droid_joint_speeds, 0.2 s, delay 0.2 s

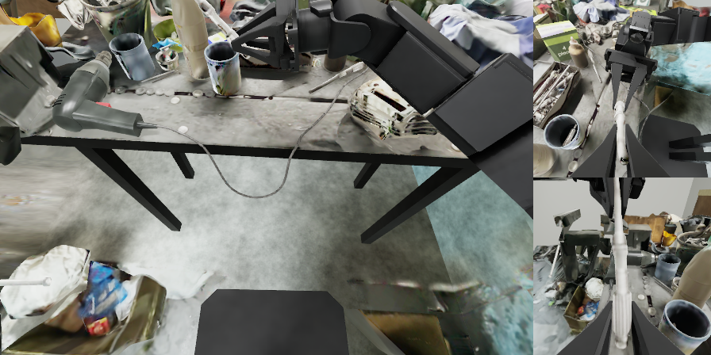R joints -57 20 54 -76 -66 47 26, 586 71 177, 0 99 -15, 100 1 1, 17. L joints 95 -52 -94 87 103 -42 -41, 578 138 256, 11 -83 -55, -97 -20 11, 8. Torso joints 12. Base. Camera 214 22 394, 50 1 -87, 2 -100 0

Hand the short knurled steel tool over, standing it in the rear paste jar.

[0.00, 0.00, 0.00, -0.04, 0.00, 0.01, -0.01, 0.60, -0.01, 0.05, 0.00, 0.03, -0.01, 0.01, 0.01, 1.00, 0.000, 0.000, 0.000, 0.00]
